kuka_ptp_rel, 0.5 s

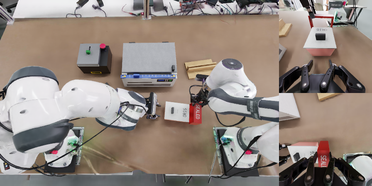R joints 28 -22 21 -166 25 137 35, 186 -288 125, -21 4 -98, -14 -99 -1, 44. L joints -72 31 1 -122 -131 155 151, 170 -69 27, -9 -70 -70, -99 13 0, 60. Camera -14 35 938, 32 2 -95, 0 -100 -2

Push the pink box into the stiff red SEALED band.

R: PTP_REL {A1 0.30, A2 1.51, A3 0.69, A4 -0.41, A5 0.77, A6 1.97, A7 0.01}
R: GRIP(4.4)
L: GRIP(59.6)
